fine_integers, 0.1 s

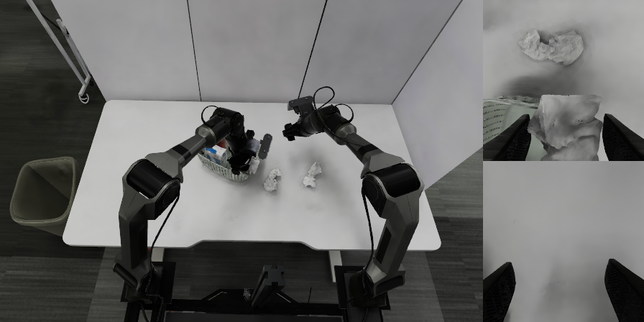R 468 -135 127, 44 16 -88, 35 -94 0, 69. L 333 25 133, 0 -26 -97, -95 30 -8, 56. Camera -119 46 931, 50 0 -87, 3 -100 1
46844,-13519,12732,-29206,-5257,-7243,6940,33297,2539,13337,17419,-24089,3126,5551

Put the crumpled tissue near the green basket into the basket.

46858,-13516,12735,-29205,-5257,-7246,6944,39026,4235,13219,18371,-23223,3933,1474
